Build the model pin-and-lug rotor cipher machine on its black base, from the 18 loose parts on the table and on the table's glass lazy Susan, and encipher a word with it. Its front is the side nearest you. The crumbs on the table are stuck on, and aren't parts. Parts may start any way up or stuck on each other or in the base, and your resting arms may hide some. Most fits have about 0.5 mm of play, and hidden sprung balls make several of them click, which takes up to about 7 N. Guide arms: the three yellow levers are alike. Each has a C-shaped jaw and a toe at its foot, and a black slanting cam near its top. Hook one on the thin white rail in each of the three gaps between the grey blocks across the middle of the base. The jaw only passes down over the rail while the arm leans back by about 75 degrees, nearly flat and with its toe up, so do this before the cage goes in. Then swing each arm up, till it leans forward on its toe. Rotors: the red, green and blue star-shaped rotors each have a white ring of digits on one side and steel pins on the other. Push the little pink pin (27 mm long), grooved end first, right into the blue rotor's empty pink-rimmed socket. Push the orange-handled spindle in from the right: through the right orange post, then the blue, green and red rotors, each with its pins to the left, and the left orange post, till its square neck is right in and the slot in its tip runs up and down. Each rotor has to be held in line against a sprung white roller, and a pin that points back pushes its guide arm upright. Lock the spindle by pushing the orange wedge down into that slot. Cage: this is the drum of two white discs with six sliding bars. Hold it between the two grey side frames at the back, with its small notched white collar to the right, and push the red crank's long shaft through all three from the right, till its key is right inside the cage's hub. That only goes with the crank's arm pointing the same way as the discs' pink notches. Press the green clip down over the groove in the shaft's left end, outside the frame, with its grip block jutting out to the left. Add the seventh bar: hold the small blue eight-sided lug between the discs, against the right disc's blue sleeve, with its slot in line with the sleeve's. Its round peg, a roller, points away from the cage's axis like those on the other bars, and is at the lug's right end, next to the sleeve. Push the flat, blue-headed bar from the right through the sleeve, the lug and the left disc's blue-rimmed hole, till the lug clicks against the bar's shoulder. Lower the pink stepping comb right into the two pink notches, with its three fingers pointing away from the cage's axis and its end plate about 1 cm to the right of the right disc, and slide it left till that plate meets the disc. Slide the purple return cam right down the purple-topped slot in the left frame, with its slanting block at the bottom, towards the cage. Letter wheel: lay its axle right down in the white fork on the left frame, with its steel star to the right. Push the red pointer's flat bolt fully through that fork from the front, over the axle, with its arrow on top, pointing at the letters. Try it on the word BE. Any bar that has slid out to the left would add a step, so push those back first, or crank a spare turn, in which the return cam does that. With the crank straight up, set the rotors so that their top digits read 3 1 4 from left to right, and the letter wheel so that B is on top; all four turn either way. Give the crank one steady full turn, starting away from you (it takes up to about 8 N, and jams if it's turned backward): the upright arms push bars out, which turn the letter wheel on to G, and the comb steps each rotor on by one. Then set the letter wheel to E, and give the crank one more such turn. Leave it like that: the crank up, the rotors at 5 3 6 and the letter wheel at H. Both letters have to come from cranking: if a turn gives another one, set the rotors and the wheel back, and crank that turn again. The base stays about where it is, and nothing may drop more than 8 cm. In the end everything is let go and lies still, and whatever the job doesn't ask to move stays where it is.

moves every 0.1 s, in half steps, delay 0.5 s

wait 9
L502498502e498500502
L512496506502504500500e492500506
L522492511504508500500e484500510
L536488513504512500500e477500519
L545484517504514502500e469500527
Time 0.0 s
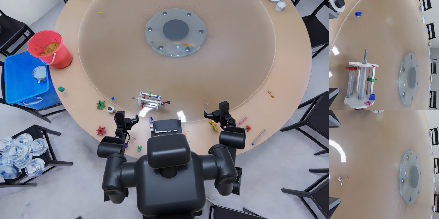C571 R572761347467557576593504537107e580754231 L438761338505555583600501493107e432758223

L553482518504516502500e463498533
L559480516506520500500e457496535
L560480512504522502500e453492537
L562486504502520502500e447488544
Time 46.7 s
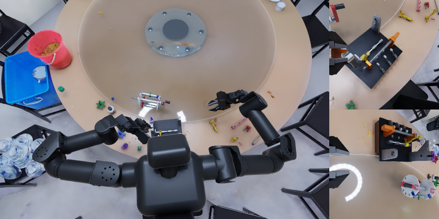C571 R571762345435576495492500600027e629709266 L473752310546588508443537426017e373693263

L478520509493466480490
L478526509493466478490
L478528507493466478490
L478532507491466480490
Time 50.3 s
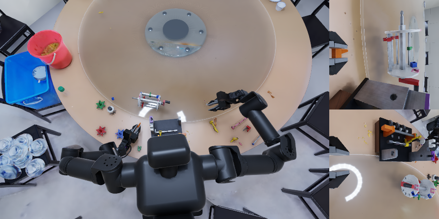C571 R571762345435576495492500600027e629709266 L448804327540543581590499457017e379718261

hold
L498510498502500500490
L498516498
L500518496
L500510498
L500508498
L500510500
L500510500502502502490
L498510498
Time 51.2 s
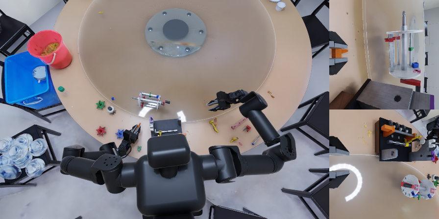C571 R571762345435576495492500600027e629709265 L448806326539542582590499457017e380719261

L498512498
L500508498
hold
hold
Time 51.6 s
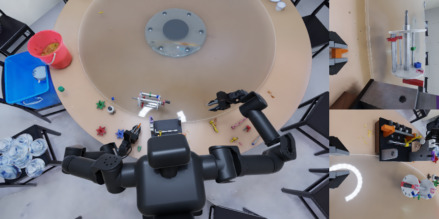C571 R571762345435576495492500600027e629709265 L448808326539542582590499457017e381721262

hold
hold
R500490498500510486506 L500500500500500500521
R500480496501518472506 L500500500500500500521
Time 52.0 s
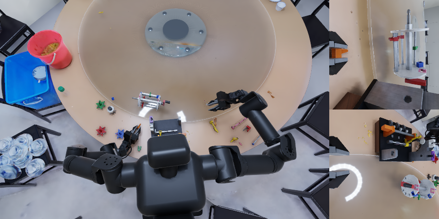C571 R571762345435576495492500600027e629709265 L448810326540542582590500456017e381722262

R498472490503518466500 L500500500500500500517
R496478488503520466500
R496480490503520468500 L494490484
R498480490505520470500 L485482466
R500482490505518472500 L475472453496500502500
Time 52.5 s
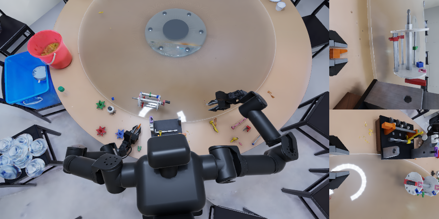C571 R571761345441580498498501600030e630706265 L448810326540542582590500456026e381722262

R498486490503514476500e489358544 L470464447494502502500
R508488496503514476500 L473464455494504502500
R508494494503512478500 L473456467490508506500
R506498488501514482500 L473442477484512510500
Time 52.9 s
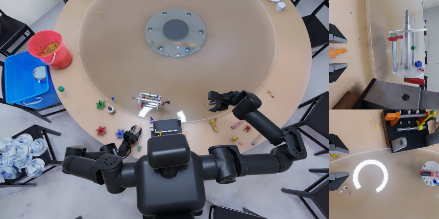C571 R571757344462592508515497599033e632694267 L447808324540541582590501456037e380720260

R506496490503514482500 L470432485484510510500
R502496496504508488500 L482448497492506506500
R504500492504512488500 L482450501492506508500
R510504488504518484500 L478440495484512510500
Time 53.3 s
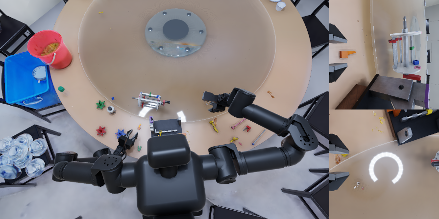C571 R571754342479597515526491596033e630673275 L441801315541546579588501453037e375710252

R510502488504518484500 L472430499486512512500
R514508484504520486500 L474426503486514512500
R517516481506522486500 L476426503484516512500
R515518482504522488500 L478432507488512512500
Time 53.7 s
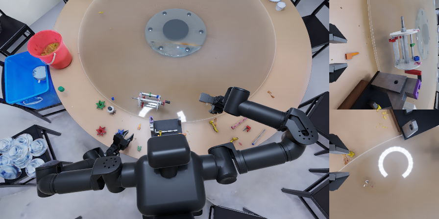C571 R572754340491598519535485593033e626667280 L436791311543557570584501446037e372694238

R521530473502524494500 L478434507486514514500e513458480
R529540467502528498500 L476430505482516515500e510462488
R525542465498524500500 L478436507486514512500
R525544467496520504500 L488464508496508508500
